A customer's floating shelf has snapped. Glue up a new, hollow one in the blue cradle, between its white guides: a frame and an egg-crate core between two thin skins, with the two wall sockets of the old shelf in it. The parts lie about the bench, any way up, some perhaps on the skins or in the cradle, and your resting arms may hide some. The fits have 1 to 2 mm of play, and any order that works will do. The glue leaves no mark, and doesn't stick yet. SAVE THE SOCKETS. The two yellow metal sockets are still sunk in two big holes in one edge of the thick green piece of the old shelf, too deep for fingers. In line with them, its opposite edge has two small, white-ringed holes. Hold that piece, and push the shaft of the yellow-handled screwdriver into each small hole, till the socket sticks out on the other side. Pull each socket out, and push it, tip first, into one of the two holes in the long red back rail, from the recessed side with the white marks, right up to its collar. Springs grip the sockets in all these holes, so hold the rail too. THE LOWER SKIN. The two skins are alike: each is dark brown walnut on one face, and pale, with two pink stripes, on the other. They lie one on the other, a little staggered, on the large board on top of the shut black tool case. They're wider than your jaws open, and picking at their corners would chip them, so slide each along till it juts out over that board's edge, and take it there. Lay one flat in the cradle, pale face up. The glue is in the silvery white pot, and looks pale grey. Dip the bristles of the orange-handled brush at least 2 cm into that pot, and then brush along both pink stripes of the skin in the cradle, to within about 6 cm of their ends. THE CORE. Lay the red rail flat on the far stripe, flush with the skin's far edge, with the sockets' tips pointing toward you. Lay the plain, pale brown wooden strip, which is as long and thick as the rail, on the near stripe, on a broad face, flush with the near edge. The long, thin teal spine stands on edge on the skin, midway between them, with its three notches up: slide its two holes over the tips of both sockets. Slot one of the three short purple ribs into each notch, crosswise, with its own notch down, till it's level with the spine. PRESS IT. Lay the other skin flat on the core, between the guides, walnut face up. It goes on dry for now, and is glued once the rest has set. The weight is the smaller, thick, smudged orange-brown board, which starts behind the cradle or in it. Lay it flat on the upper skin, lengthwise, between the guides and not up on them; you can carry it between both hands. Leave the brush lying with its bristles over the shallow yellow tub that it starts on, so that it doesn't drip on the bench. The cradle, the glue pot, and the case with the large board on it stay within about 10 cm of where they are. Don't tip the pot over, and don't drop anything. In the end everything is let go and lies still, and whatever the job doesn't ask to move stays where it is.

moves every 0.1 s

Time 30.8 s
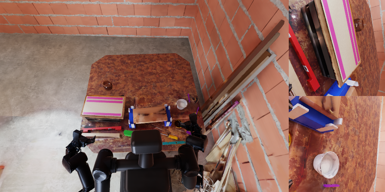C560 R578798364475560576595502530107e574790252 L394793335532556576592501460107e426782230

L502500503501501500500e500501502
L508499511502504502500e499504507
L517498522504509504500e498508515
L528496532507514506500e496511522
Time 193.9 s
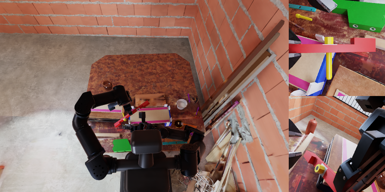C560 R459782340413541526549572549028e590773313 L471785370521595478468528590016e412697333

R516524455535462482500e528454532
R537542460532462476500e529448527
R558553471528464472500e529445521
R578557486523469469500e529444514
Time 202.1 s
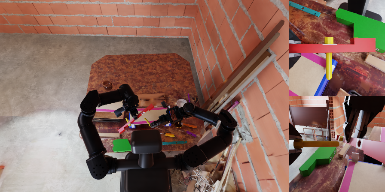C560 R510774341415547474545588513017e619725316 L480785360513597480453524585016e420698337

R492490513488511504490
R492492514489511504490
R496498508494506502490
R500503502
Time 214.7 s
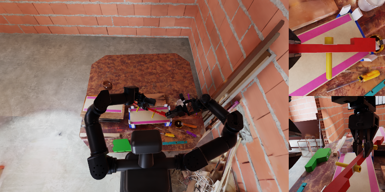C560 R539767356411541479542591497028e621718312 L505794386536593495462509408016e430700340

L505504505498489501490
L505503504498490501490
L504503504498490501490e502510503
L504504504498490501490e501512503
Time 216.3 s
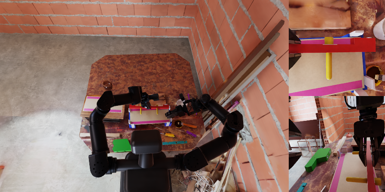C560 R539767356411541479542591497028e621718312 L509799391534594501500501400016e435709343

L502503501499496501490e501512502
L504504500498496499490
L501504501498495500490
L500502501499497500490
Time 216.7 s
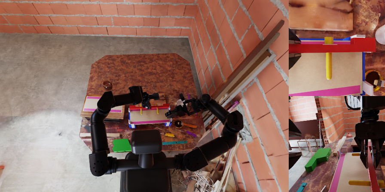C560 R539767356411541479542591497028e621718312 L510800391534594501505499400016e435712343

hold
hold
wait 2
L500505500
L500509500501500500490
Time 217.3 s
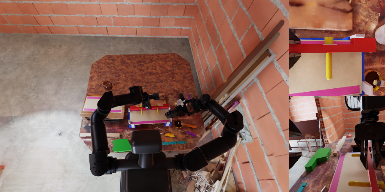C560 R539767356411541479542591497028e621718312 L510801391534594502506500400016e436713343

L499512500
L499513499
L499514499
L500514500
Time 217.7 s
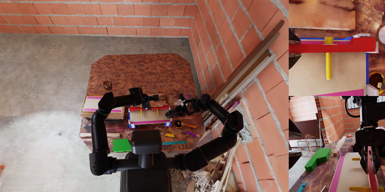C560 R539767356411541479542591497028e621718312 L510806391534594502506500400016e436716343

L500511499e498514500
L500509501e498514500
L500507502
L499504502
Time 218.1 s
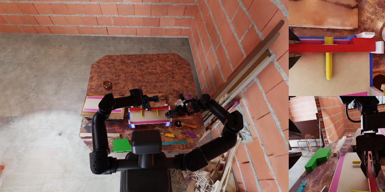C560 R539767356411541479542591497028e621718312 L510809391534594502506500400016e436720344

L500501501
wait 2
L500501501501500500514
L500501501501500500512
L500500501500500500509
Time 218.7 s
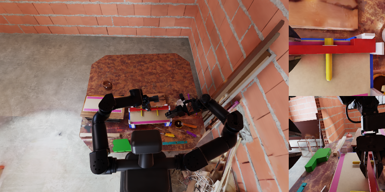C560 R539767356411541479542591497028e621718312 L510810392534594503506501400026e436720344

hold
hold
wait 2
L499494499
L498488499
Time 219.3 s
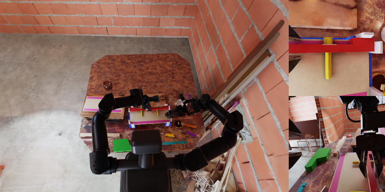C560 R539767356411541479542591497028e621718312 L510808391534594502505500400026e436719344

L496488501
L496487502
L496486501
L496484502e493497499
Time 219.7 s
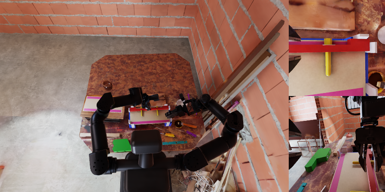C560 R539767356411541479542591497028e621718312 L509803391534594502505500400026e434716343

L495486501e492498499
L498493500
L498498500
L498499501
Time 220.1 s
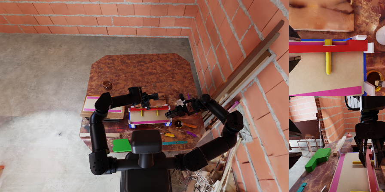C560 R539767356411541479542591497028e621718312 L509800391534594502505500400026e433716343

L498499501
hold
hold
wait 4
L497500502e498499500
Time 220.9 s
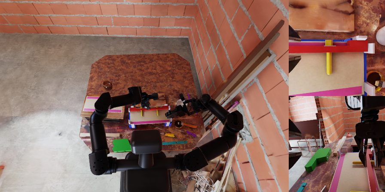C560 R539767356411541479542591497028e621718312 L508800392534594502506500400026e432716343

L487499506501500501500e491498499
L472498513503499501500e481496497
L457497518504499501500e471495495
L444496521504499502500e464493492
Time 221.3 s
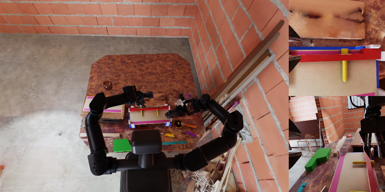C560 R539767356411541479542591497028e621718312 L495799397532594506506504400026e423714341

L433495521504498503500e459492488
L424494517504498503500e453492483
L416494511503498503500e448493477
L411495503502498503500e446494470
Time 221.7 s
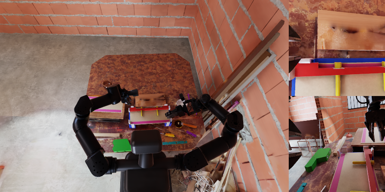C560 R539767356411541479542591497028e621718312 L462796402528595511508509401026e404711332

L409496493501499503500e446496464
L410499482500499503500e447499457
L415502472e449502451
L422505463499500501500e454506446
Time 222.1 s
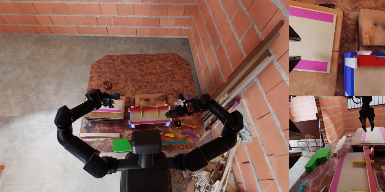C560 R539767356411541479542591497028e621718312 L426796392524596511508510401026e384712313

L430507455497501501500e459510443
L442510448497501499500e466514441
L454513445497501498500e472517440
L464515444496502497500e479521441
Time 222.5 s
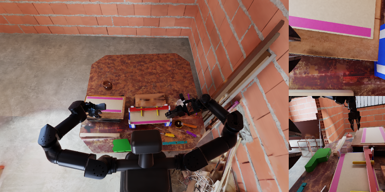C560 R539767356411541479542591497028e621718312 L404800370525597506506505400026e371718289

L476515446497502496500e486523444
L485517448498502496500e491523448
L493517451497503496500e496522453
L499515458497503496500e500523459
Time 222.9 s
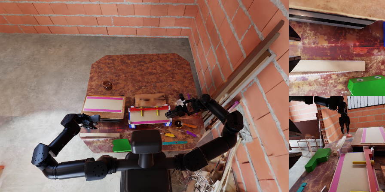C560 R539767356411541479542591497028e621718312 L398807348530596501503500400026e368726268

L505510469500503495500e503522466
L506507476500503496500e504517473
L505507481e504513481
L504504490e502507489
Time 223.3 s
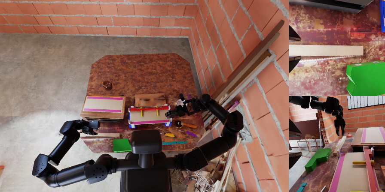C560 R539767356411541479542591497028e621718312 L400810340534594500500500400026e370733258

L503501496e501503495
L501500498
hold
hold
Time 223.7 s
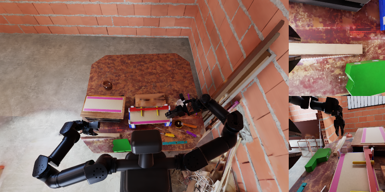C560 R539767356411541479542591497028e621718312 L400810339534594500500500400026e370734257

hold
hold
L501507500500501500525
L501513500500501499525
L500515499500500500516
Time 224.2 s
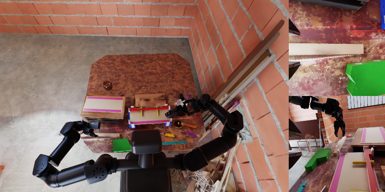C560 R539767356411541479542591497028e621718312 L401813339534594500499501400048e370734258

L500513499
L500513499
L500514499
L501515498
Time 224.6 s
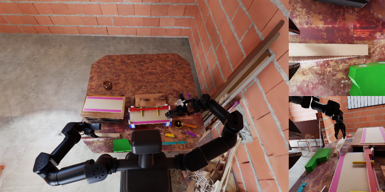C560 R539767356411541479542591497028e621718312 L401819339534594501500501400050e370733261

L501514498
L502514498
L502515499
L502513498
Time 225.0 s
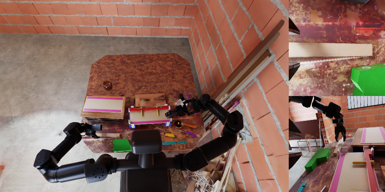C560 R539767356411541479542591497028e621718312 L402823339534594501500501400050e369731264

L502513498
L503514499
L501510498
L500505497499501500460
